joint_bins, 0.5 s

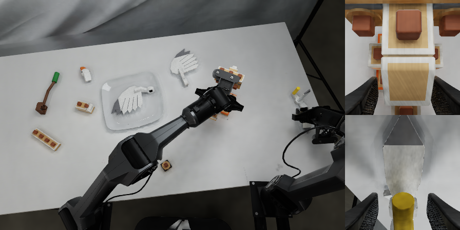R joints -53 101 -39 76 26 62, 278 -503 39, 59 -4 -80, 5 100 -1, 51. L joints -53 142 -131 16 59 -33, 344 -185 98, 43 -24 -87, -53 -85 -2, 52. Camera -20 -13 840, 40 1 -92, -11 -99 -6

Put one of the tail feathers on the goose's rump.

128 128 129 127 128 130 0 129 127 130 126 125 129 0
